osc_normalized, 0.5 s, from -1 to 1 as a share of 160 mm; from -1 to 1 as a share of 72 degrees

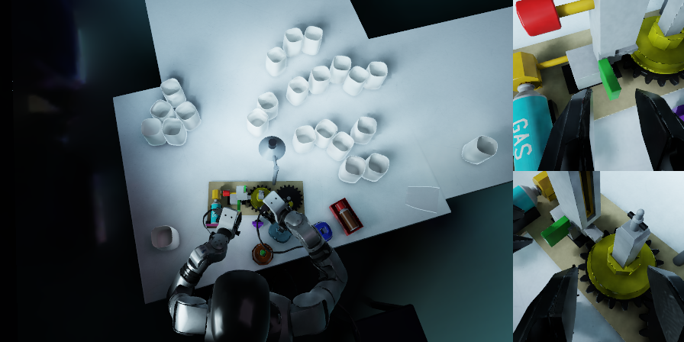R 329 -50 91, 54 56 -63, 72 -70 -1, 49. L 304 54 69, 77 -27 -57, -34 -94 -1, 30. Camera 77 -22 1150, 33 0 -94, -1 -100 0

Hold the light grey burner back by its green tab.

[0.050, 0.005, -0.001, -0.013, 0.000, -0.046, -0.25, 0.001, 0.000, 0.002, 0.000, -0.002, -0.001, 0.25]
